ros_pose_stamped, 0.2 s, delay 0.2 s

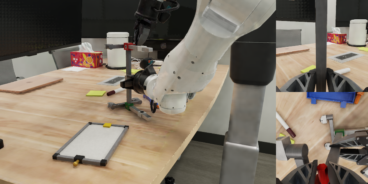R 360 141 240, 34 -4 -94, -67 70 -27, 13. L 380 165 120, 80 -60 0, -60 -80 0, 11. Camera 28 880 294, 39 -88 -27, -91 -40 0
right_pose: {position: {x: 0.3603, y: 0.1408, z: 0.2401}, orientation: {x: -0.380, y: 0.909, z: -0.085, w: 0.150}}
right_gripper: {position: 0.0133}
left_pose: {position: {x: 0.3799, y: 0.1649, z: 0.1200}, orientation: {x: 0.673, y: -0.222, z: 0.670, w: 0.221}}
left_gripper: {position: 0.0110}

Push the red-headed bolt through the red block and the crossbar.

right_pose: {position: {x: 0.3622, y: 0.1472, z: 0.2399}, orientation: {x: -0.382, y: 0.908, z: -0.082, w: 0.150}}
right_gripper: {position: 0.0000}
left_pose: {position: {x: 0.3799, y: 0.1648, z: 0.1200}, orientation: {x: 0.673, y: -0.222, z: 0.670, w: 0.221}}
left_gripper: {position: 0.0000}
